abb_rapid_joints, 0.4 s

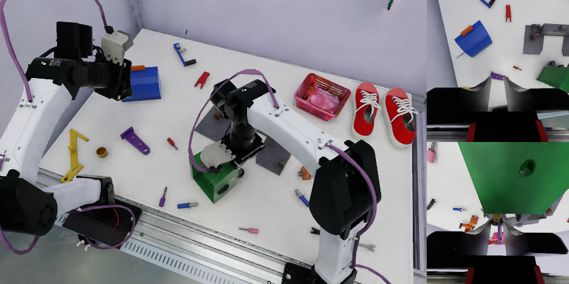R joints 53 111 98 -77 -1 -94, 246 -30 120, -2 1 -100, 54 84 -1, 29. L joints 14 58 61 -49 16 16, 267 330 218, 72 -12 -68, -16 -99 0, 30. Camera -153 -67 800, 50 17 -85, 33 -94 1
T_ROB_R: MoveAbsJ [52.7,110.8,98.0,-77.3,-1.4,-94.4], vmax, fine, tool0;
T_ROB_R: g_MoveTo 28.5;
T_ROB_L: MoveAbsJ [13.5,58.0,61.4,-48.6,16.0,15.5], vmax, fine, tool0;
T_ROB_L: g_MoveTo 30.3;

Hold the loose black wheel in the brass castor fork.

T_ROB_R: MoveAbsJ [54.0,110.5,97.5,-76.8,-1.4,-92.6], vmax, fine, tool0;
T_ROB_R: g_MoveTo 0.0;
T_ROB_L: g_MoveTo 29.6;
